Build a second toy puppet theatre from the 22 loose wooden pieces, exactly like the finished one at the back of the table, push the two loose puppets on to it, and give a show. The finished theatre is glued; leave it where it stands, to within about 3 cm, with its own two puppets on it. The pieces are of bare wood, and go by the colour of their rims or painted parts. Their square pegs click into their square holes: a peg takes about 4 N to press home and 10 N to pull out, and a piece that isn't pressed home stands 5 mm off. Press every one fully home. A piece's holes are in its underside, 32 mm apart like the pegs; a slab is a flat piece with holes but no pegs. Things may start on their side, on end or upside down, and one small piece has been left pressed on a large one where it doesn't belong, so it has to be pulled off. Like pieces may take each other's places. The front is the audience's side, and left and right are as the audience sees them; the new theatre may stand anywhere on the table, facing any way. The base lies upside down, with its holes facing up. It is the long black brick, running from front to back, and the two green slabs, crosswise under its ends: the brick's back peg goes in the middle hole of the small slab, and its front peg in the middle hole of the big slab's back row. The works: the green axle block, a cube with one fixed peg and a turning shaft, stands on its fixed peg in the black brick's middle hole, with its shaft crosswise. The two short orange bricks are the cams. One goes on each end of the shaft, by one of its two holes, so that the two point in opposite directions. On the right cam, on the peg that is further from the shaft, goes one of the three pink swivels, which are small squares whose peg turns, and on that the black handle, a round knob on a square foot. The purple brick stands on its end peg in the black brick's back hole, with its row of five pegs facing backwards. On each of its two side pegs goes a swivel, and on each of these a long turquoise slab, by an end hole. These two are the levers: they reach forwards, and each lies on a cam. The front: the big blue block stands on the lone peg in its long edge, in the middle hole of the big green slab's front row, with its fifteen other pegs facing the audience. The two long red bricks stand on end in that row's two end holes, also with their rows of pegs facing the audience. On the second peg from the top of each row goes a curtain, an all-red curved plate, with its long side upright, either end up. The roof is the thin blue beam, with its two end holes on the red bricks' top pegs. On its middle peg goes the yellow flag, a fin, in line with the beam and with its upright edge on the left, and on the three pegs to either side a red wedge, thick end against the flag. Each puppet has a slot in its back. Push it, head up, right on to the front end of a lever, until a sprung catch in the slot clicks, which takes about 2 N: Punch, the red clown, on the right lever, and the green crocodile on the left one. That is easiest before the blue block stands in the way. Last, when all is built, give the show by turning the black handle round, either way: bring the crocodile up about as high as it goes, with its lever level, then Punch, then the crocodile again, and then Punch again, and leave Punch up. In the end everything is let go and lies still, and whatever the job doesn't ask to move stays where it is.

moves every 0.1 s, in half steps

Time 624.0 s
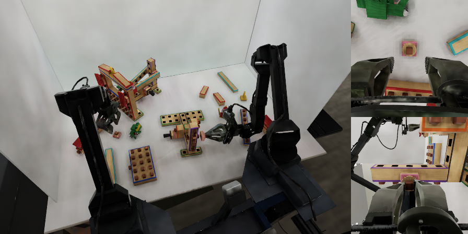C549 R530673375401499484501400499012 L426692396501600496473497404050

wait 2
L496516501501500502500
L494532502504502502500
L494550500
L498568491
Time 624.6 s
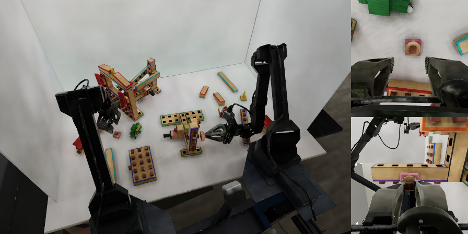C549 R530673375401498483502400499012 L425696398499600500473500404050

L501568486493502498500
L503564482493502498500
L501544486493502498500
L501528489
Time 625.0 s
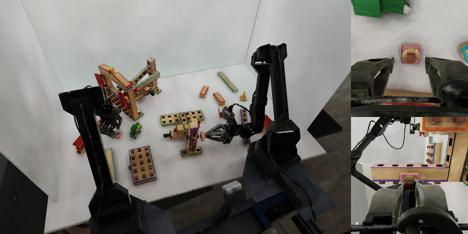C549 R530673375401498483502400499012 L425703397500600499473499404050

L501518492
L500516494
L500514494
L500514494
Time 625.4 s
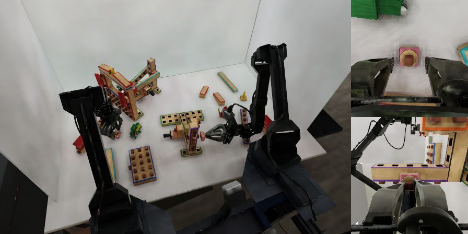C549 R530673375401498483502400500012 L426704396500600497473497404050

L499508498
L500504500
hold
hold
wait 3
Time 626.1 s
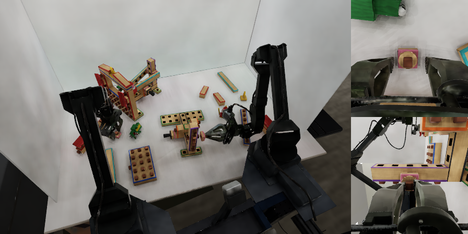C549 R530673375401498483502400500012 L426705396500600496472496404050

L498500501501500502460
L498500501503500500460
L499502498500500500464
L500502497500500500470
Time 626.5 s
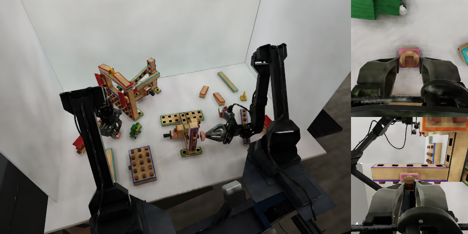C549 R530673375401498483502400500012 L426705396500600497472497404030

L500502497500500500470
L500502497500500500470
hold
L500480497
L500460494497500500490
L505446485
L512442477497498500490
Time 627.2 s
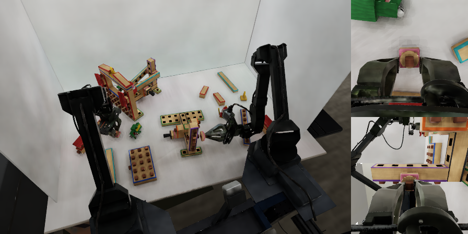C549 R530673375401498483502400500012 L426700394500600496472496404030

L521450453496496498490
L528458434490496498490
L541458401485494495490
L551456372479492491490
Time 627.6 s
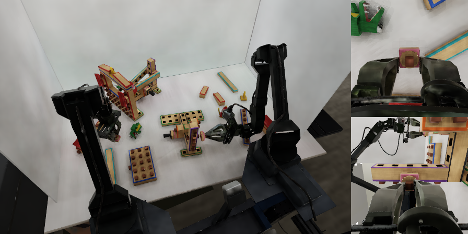C549 R530673375401498483502400500012 L430693381503599489475490404030

L563454353475488490490
L571456344472486489490
L583454342469480485490
L593452338465476480490
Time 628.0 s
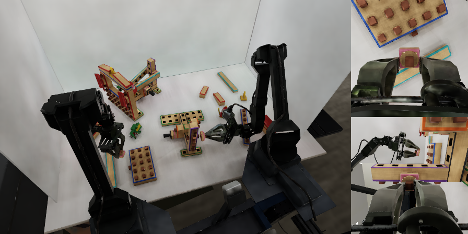C549 R530673375401498483502400500012 L442685355512596474484476404030

L611444368460464469490
L625438400456454461490
L635440452454448453490
L640442491454444447490
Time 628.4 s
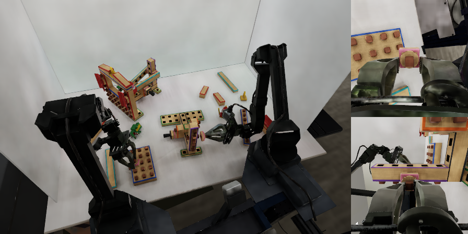C549 R530673375401498483502400500012 L463674341543581460502455411030

L636452520450442442490
L630460538446440441490
L621466549441436440490
L614472552436434441490
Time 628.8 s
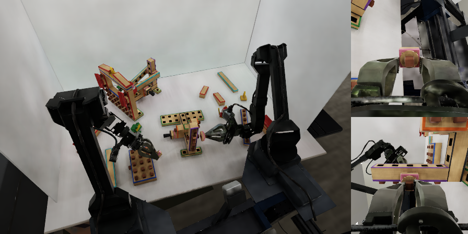C549 R530673375401498483502400500012 L483668346577552462511431429030

L597482564432430442490
L585492572428428444490
L567508572429430451490
L553522568428432456490
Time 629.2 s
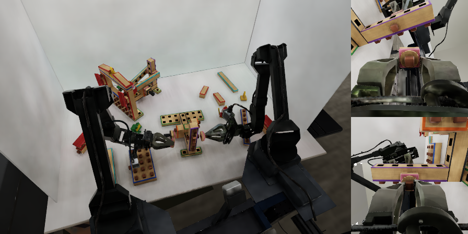C549 R530673375401498483502400500012 L498667361599509493507405471030

L544530552440444467490
L540534537448456476490
L542522522466474485490
L547510512482488492490
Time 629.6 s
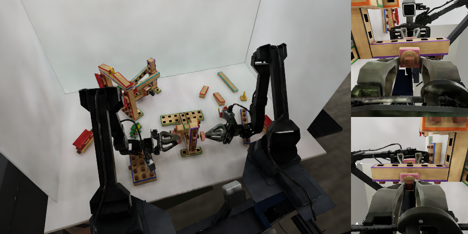C549 R530673375401498483502400500012 L505672369599499517500400494030

L533502501489496494490
L517500496490498495490
L505500493492498497490
L503498495493500495490
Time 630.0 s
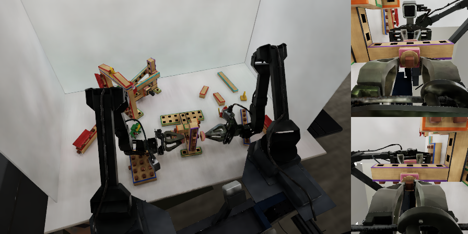C549 R530673375401498483502400500012 L508673370598498517499400495030

L503498492493500495490
L503498492493500495490
L502500493495500497490
L500500494
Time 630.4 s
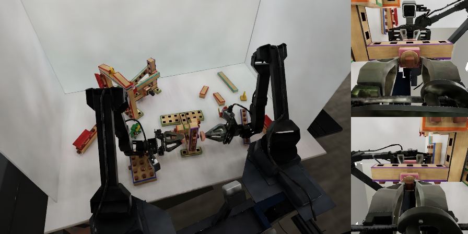C549 R530673375401498483502400500012 L508673370598497518498400497030

L502500496
hold
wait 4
R496500501497500500490 L504498499
R491500502493500498490 L509498495
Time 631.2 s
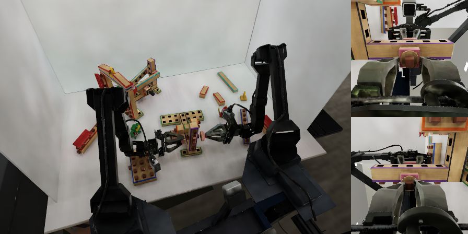C549 R530673375401499484501400501012 L508673369598497518497400499030

R491500502 L509498498
R494500502 L506498500
R497500503 L503498503
R497500503 L503498503
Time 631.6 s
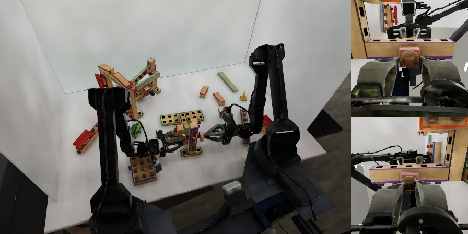C549 R529673375401499483501400503012 L509673369598497518497400499030

R497498503 L503498503
hold
R498500504
L500498503
hold
R498500501 L501498502
R497498500 L504498502
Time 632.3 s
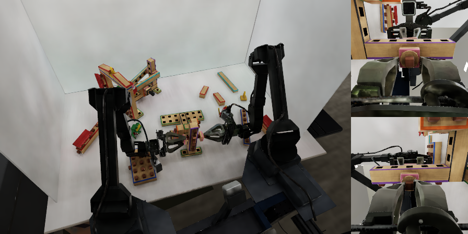C549 R528673375401499483501400503012 L510673369598497518497400499030

R497500500 L504498502
R496500498 L504498502
R496500498 L504498502
R500500500 L500500500
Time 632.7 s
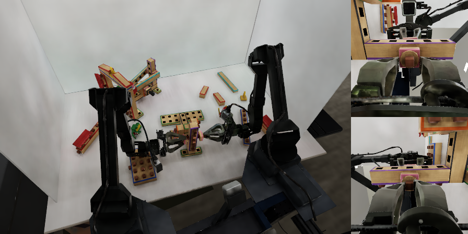C549 R528673375401499484501400503012 L510673369598497518497400499030

R500500500
hold
hold
hold
R498508501503502500490 L503492500
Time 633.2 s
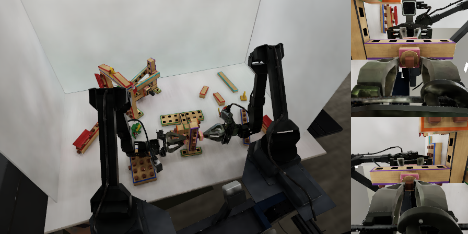C549 R528673375401499484501400503012 L510673369598497518497400499030

R498514504505506503490 L507486502500502500490
R500512500504506502490 L507488496
R502508493 L506494489
R501504489 L506504489
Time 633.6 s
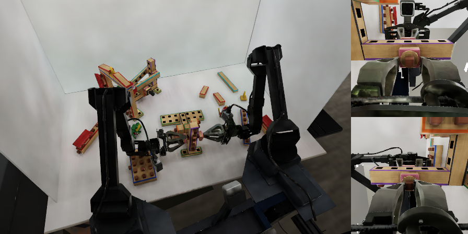C549 R528674375401497485503400499012 L510671369598497518497400498030

R502500487 L506510492
R502496490 L503512497
R502492496495500497490 L503514503
R500494500 L502506509
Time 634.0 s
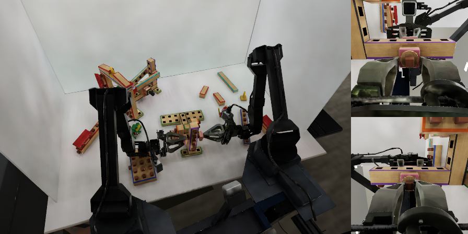C549 R528673375401498486502400500012 L510672369598497518497400499030

R500496506 L499502514
R498500504 L501496510
R498504504 L501492507
R500508503501500502490 L503492500
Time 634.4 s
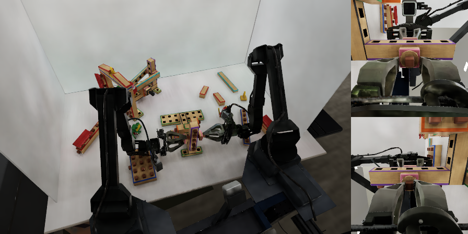C549 R528673376401499486501400501012 L510672370598497517497400499030

R500510500 L503490495
R502508493 L503494492
R502506490 L504498489
R502502490 L502504493
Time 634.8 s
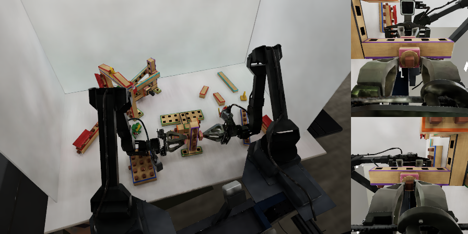C549 R528673376401497486503400500012 L510672369598497517497400499030

R502500490 L503508495
R502498493 L500508500
R503496495 L498510504
R502496499 L498506507
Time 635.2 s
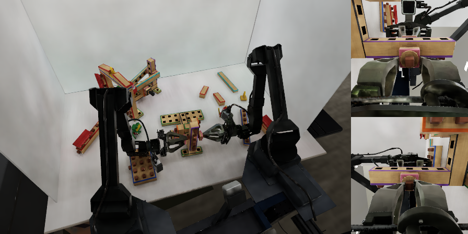C549 R528673376401498486502400500012 L510672369599497517497400499030

R500498500 L498502510
R500500500 L499498508
R500502500 L498496507
R500504500 L500496503
